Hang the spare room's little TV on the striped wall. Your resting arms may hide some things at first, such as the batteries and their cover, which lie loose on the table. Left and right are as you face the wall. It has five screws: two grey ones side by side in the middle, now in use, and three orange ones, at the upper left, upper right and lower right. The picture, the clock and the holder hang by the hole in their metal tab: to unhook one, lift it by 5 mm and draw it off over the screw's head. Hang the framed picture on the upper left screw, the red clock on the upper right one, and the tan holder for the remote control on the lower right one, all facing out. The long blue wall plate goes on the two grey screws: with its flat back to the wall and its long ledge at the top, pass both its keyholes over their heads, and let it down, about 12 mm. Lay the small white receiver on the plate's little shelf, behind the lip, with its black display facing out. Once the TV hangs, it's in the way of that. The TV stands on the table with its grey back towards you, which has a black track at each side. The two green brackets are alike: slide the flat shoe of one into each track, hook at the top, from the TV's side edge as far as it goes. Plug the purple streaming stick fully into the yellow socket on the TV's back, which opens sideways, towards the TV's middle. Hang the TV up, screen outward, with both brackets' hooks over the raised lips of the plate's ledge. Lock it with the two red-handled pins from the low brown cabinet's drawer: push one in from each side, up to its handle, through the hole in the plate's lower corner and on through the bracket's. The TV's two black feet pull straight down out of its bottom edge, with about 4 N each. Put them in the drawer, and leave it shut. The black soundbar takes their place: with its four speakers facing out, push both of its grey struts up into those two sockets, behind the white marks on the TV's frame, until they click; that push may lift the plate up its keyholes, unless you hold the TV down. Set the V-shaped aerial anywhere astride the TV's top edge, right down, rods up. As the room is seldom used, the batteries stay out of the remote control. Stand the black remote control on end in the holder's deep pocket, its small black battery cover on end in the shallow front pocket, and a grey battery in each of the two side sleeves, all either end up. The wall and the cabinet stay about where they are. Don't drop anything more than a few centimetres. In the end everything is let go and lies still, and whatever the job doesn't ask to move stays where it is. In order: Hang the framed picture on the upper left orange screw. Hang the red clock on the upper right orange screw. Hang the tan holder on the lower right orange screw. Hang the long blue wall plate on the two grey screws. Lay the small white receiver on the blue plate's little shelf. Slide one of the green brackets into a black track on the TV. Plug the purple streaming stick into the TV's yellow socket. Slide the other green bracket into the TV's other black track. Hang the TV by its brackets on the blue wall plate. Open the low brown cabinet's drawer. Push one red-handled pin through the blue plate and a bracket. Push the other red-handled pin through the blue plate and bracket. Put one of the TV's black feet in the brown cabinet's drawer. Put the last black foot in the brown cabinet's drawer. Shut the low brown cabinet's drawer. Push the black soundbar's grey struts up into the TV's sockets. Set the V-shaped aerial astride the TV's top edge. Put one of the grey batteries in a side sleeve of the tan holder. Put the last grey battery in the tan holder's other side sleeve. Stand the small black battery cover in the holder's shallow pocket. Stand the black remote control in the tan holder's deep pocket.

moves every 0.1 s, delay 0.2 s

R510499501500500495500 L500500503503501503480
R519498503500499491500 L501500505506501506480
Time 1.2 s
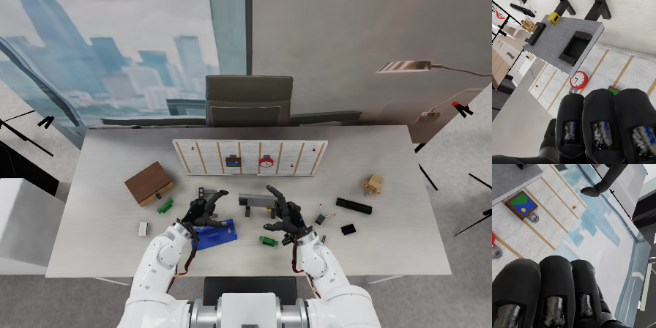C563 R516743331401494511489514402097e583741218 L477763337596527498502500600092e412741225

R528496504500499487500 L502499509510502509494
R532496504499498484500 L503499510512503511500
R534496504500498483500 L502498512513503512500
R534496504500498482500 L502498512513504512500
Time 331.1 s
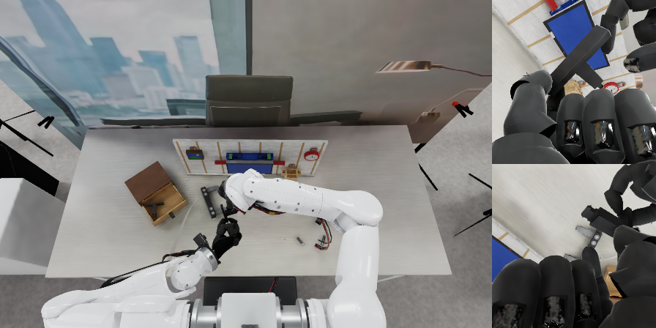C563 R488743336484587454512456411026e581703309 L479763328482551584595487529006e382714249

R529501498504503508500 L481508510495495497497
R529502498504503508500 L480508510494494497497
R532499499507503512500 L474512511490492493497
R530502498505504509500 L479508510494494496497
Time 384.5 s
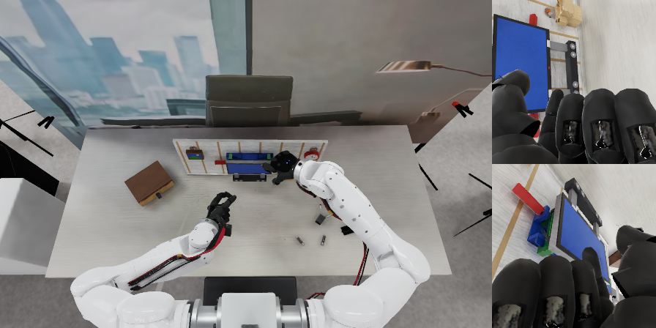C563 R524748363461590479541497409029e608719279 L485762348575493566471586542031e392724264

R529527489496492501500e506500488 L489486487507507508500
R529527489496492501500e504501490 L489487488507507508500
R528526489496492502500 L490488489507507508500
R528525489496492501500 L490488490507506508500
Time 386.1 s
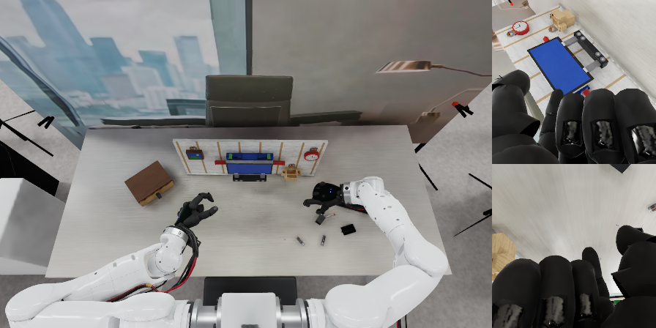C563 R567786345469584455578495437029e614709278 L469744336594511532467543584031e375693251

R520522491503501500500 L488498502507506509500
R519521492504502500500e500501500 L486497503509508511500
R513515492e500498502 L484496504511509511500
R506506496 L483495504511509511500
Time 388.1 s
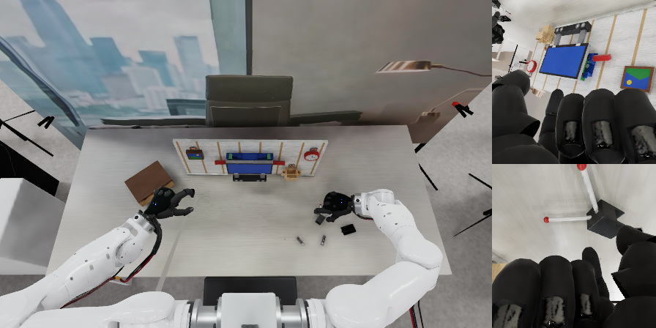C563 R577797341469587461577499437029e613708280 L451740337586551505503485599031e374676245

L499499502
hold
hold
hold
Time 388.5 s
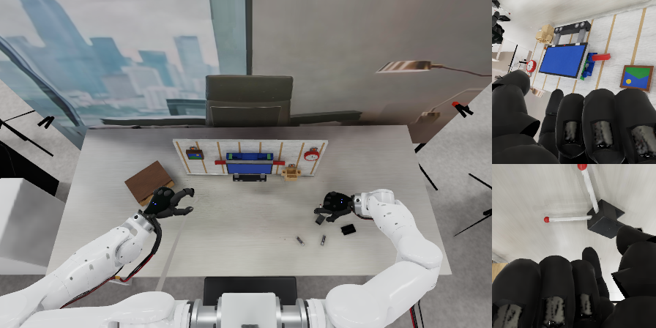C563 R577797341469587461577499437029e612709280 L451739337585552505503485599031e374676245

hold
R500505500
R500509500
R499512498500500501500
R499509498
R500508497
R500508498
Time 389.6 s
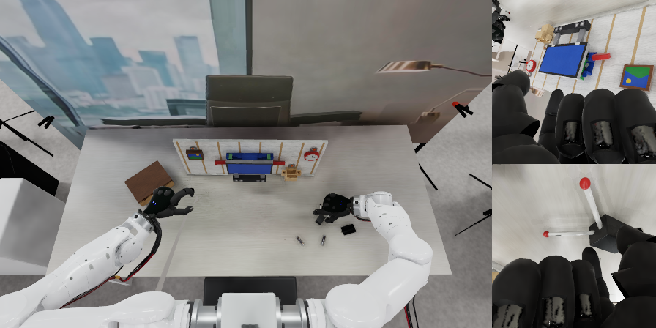C563 R578802341468587462577501436029e609712283 L451739337586552505503485599031e374676245

R500502499e499498504
R500502499
hold
hold
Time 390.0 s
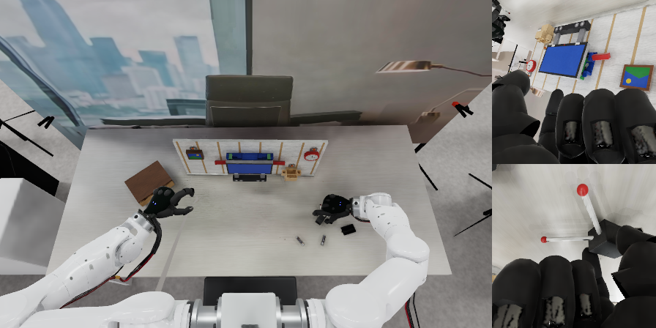C563 R577803341468587462577500436029e609712283 L451739337586552505503485599031e374676245

hold
R500500499500499500470
R500500499500499500470
R500500500500500499479
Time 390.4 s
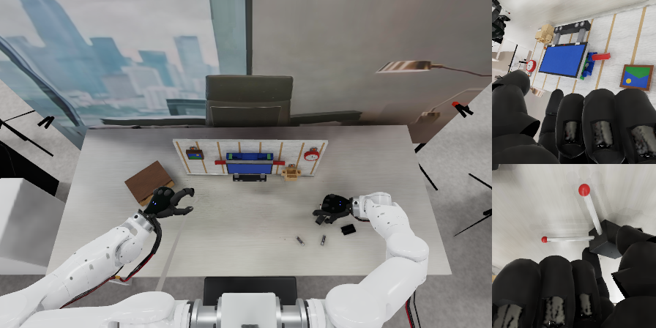C563 R577803341468587461577500437024e608712284 L451739337586552505503485599031e374676245

R500500500500500499479
R500500500500500500479
hold
hold
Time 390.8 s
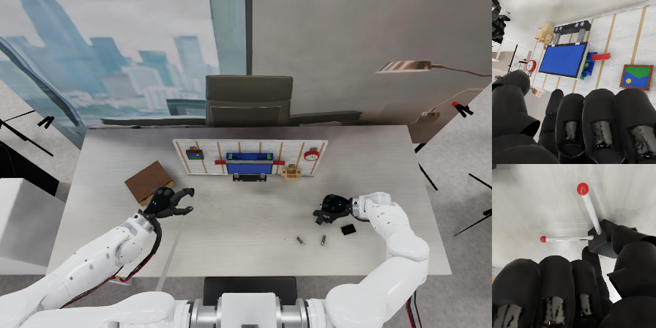C563 R577803341468587462577500437024e609712284 L451739337586552505503485599031e374676245

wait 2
R500487499
R500474499
R494463502505499499490
R487459503510497497490
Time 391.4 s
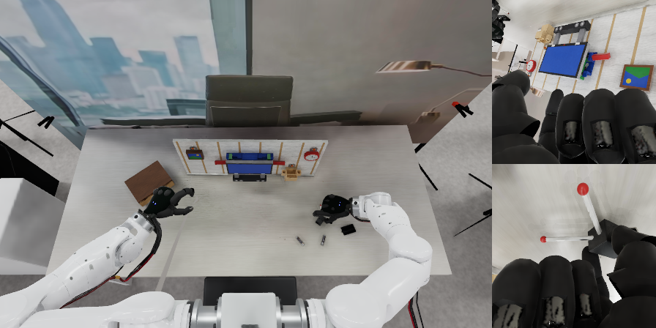C563 R577799340469586461577499437024e612708281 L451739337586552505503485599031e374676245

R478458502514495496490
R473459502517495495490
R470459501518494494490
R470459500518494494490
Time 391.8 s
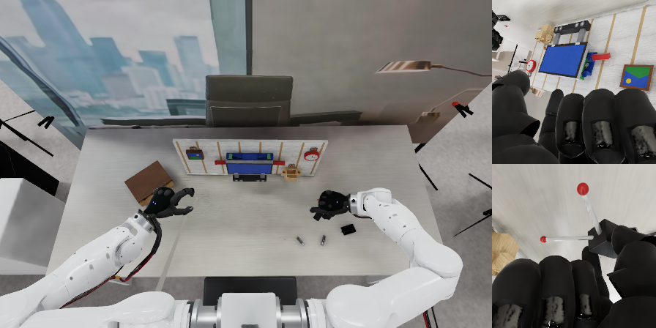C563 R569785341477594476581505442024e620698273 L451739337586552505503485599031e374676245

R469460501518494494490
R469461500518494494490
R469462503518494494490
R469464505518494494490
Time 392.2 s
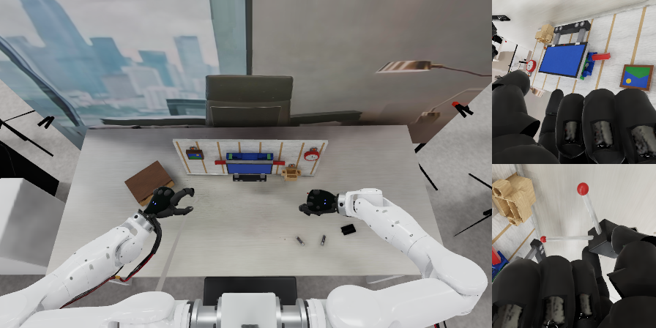C563 R558772341487599496586509450024e624692266 L451739337586552505503485599031e374676245

R468467508518494494490
R467469509518494495490
R467471512518493495490
R466473513518493494490
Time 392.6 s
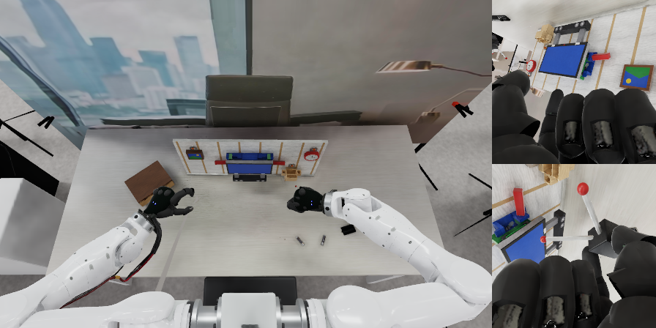C563 R544758344497597524591513461024e624690264 L451739337586552505503485599031e374676245

R467476516517494494490
R468479516516494495490
R477485512511496497490
R477487513511495497490
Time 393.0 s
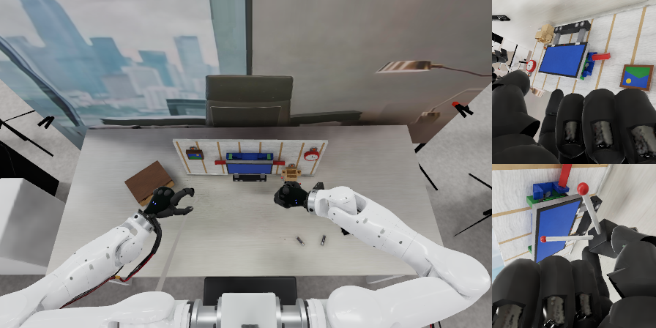C563 R532749350503588547595512471024e623691269 L451739337586552505503485599031e374676245

R475486519514495495490
R478488515511496497490e491512516
R478489517511496497490e489513517
R476493521512496495490
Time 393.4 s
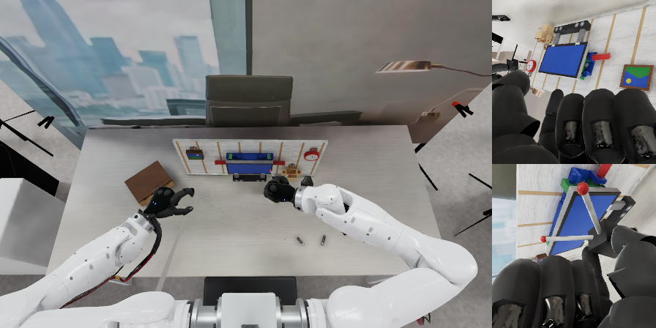C563 R524744356504579561597511479024e619694277 L451739337586552505503485599031e374676245

R479494517510496496490
R478492517511496497490
R476491522513496495490
R478493518510496496490
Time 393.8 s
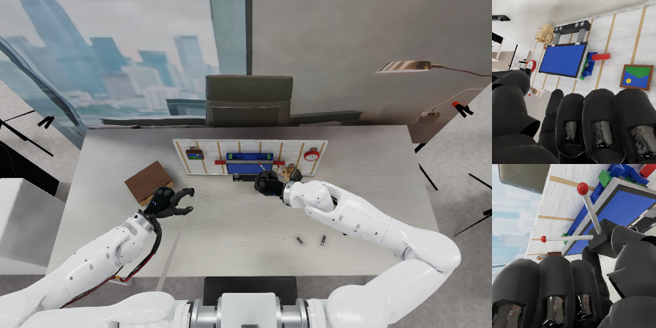C563 R516742363505568574599507486024e614698284 L451739337586552505503485599031e374676245

R480493516509496497490
R482493517510497497490
R482493515509497497490
R489496508505498498490
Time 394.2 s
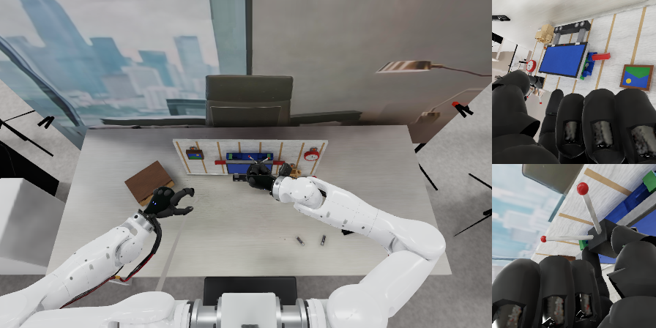C563 R509739370505557582600504491024e610699290 L451739337586552505503485599031e374676245

R492500508504499499490
R492502509505499498490
R492503508504499498490
R494501505
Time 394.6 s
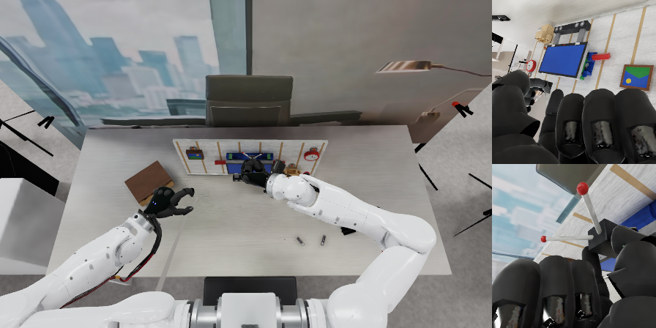C563 R504739374504549587600501494024e606700294 L451739337586552505503485599031e374676245

R498503504
R499505503501500500490
R500508502
R500508502501500499490
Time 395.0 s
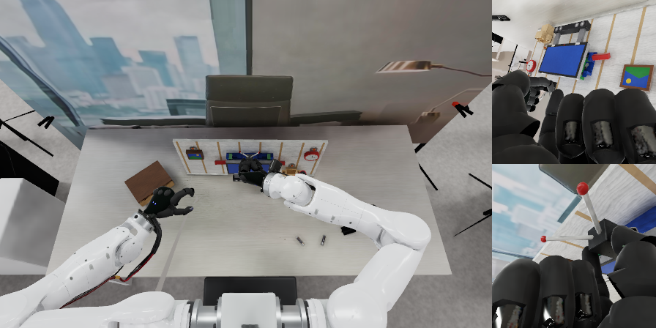C563 R502740375504547588600501495024e604701296 L451739337586552505503485599031e374676245

R500508502
R499506501
R500503501
hold
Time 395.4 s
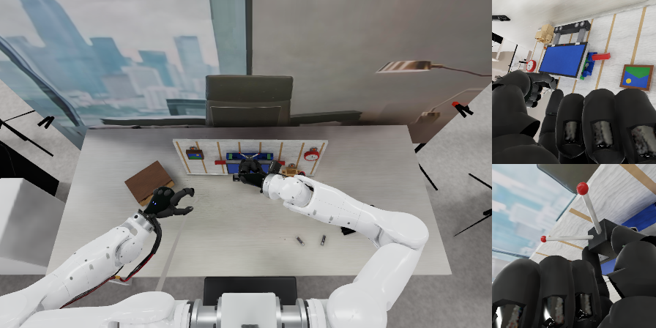C563 R502742376504546589600500495024e603702296 L451739337586552505503485599031e374676245

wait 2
R501501502501499501490
R501502503502498502490
R502505502
R501505501
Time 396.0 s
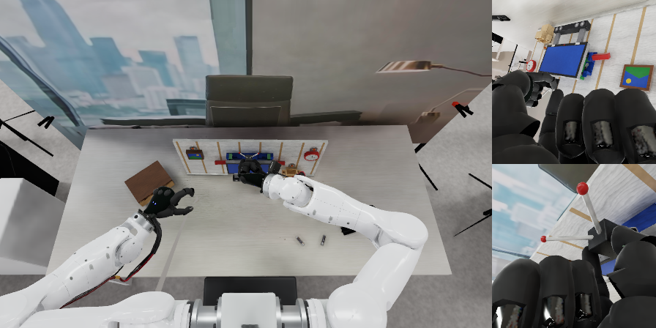C563 R502743376502544590600501497024e603702296 L451739337586552505503485599031e374676245

R500505500
R499507500
R500506500
R500506500
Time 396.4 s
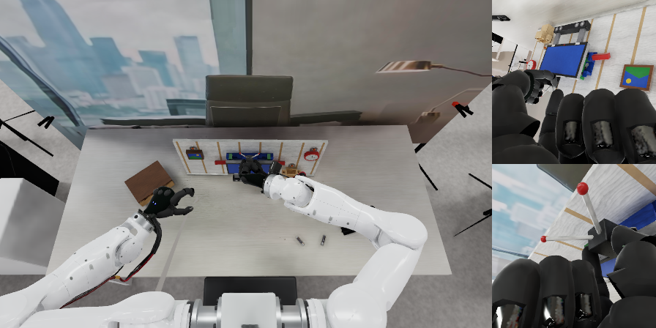C563 R502745377502544590600501497024e603703296 L451739337586552505503485599031e374676245

R500506500
R499505500
R499505500
R499506500
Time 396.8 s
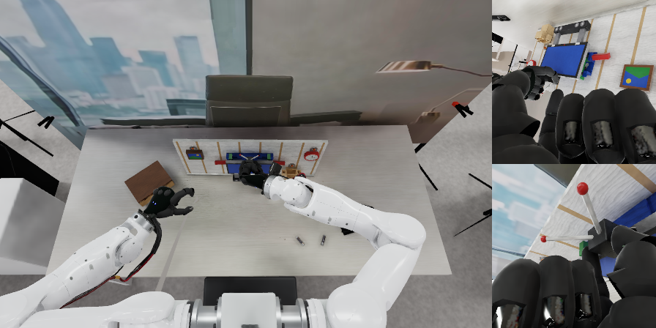C563 R502747377502545589600501497024e603704296 L451739337586552505503485599031e374676245

R500506500
R500503500
R500503500
R500500500
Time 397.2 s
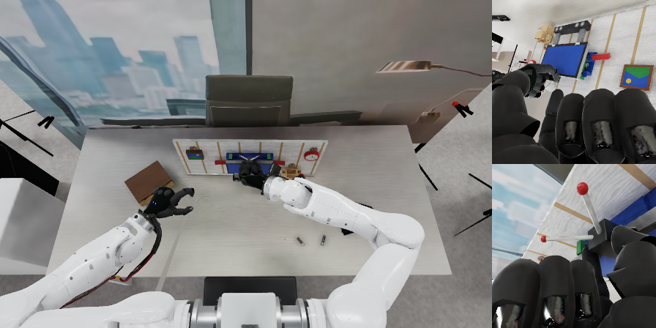C563 R502748377502544590600502497024e602704296 L451739337586552505503485599032e374676245

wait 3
R500500500500500500514
R500500500500500500510
R500500500500500500508
hold
hold
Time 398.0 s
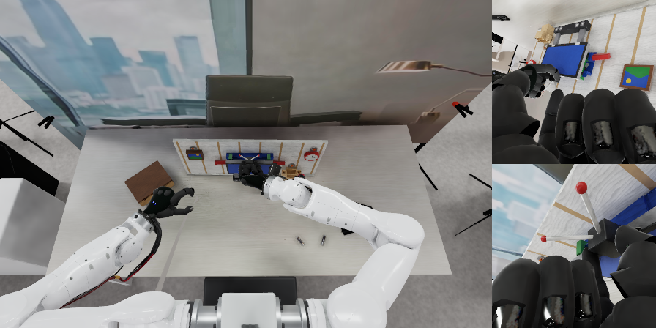C563 R502748377502544590600502497028e603704296 L451739337586552505503485599032e374676245

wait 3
R500494496
R500489492
R500480490
R500475488
R499482493
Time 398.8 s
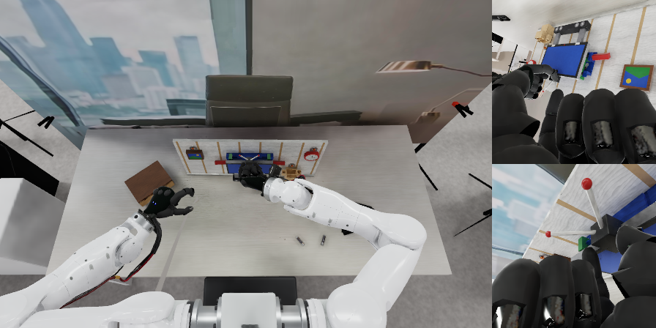C563 R502746374502545589600501497029e604704295 L451739337586552505503485599032e374676245

R499491499
R500497501
R500497501
R500497501
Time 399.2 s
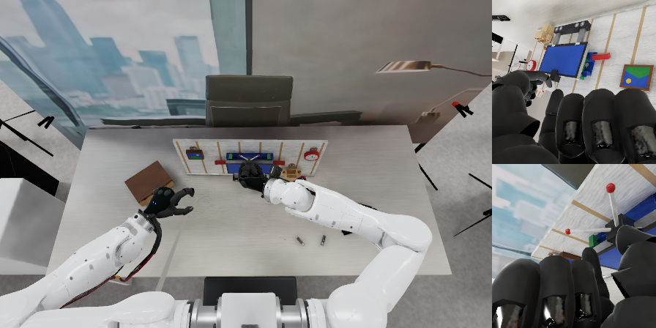C563 R502742372502545589600501497029e605702294 L451739337586552505503485599032e374676245

R500497501
hold
hold
hold
hold
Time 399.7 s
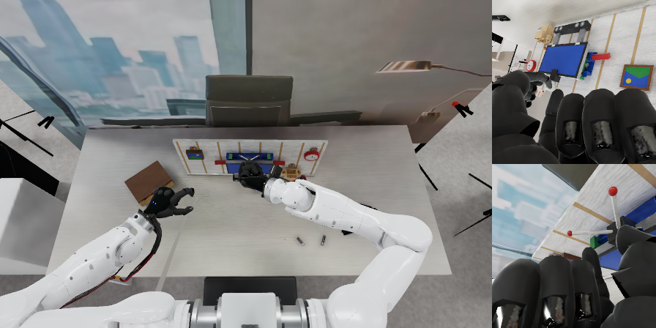C563 R502741372502544590600502497029e606702294 L451739337586552505503485599032e374676245

R503497490499503503491
R506495480498505507491
R508498470496507510500
R511498466495509512500
R507500475496505508500
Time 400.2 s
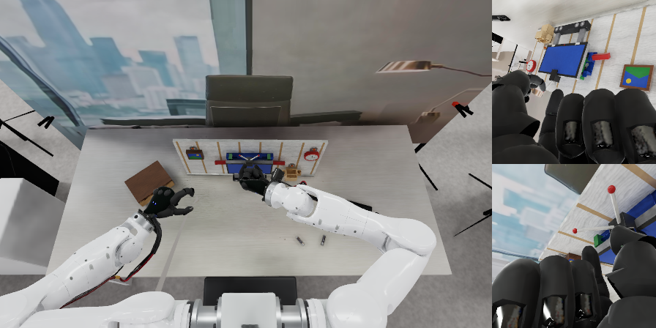C563 R504739366505546589599511489022e609703290 L451739337586552505503485599032e374676245

R509502476496506509500
R513501472495510513500
R513506466493511514500
R513508468493511514500
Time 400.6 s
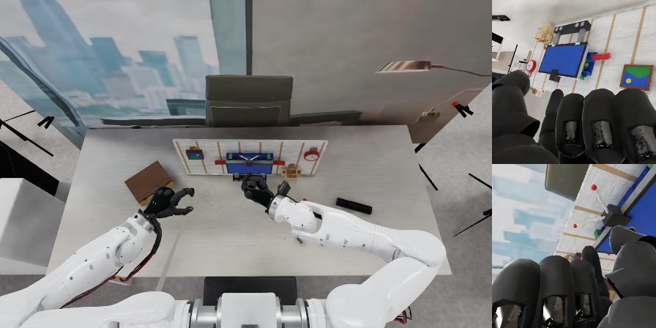C563 R507737357506551586595523479022e613704283 L451739337586552505503485599032e374676245

R513510471493510514500
R513513472493510514500
R514515475493511514500e504510479
R513517476493511514500e503511481
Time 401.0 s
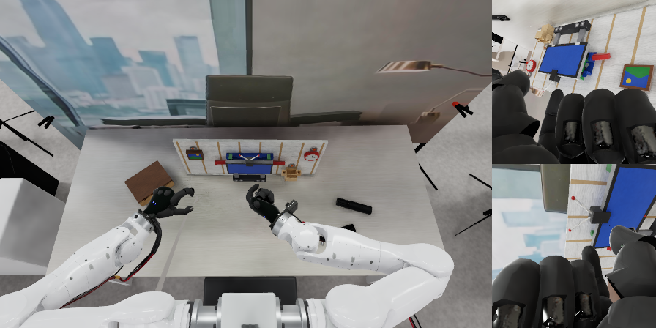C563 R514739345508559580581543460022e617707274 L451739337586552505503485599032e374676245

R513518479493511514500
R512519480493511514500
R512520481493511514500
R511520481493510515500
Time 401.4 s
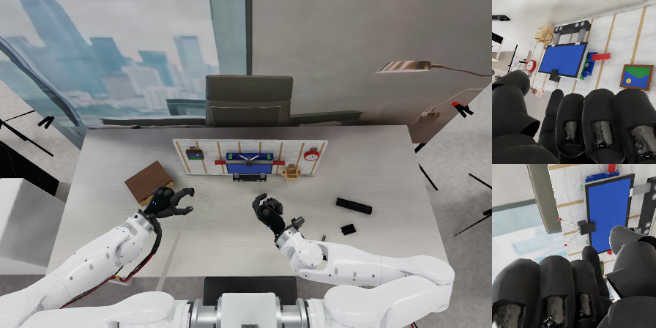C563 R520744337508567574563554444022e618710267 L451739337586552505503485599032e374676245

R512520482493510515500
R513521483493511514500
R513521483493511513500
R512521482493511514500
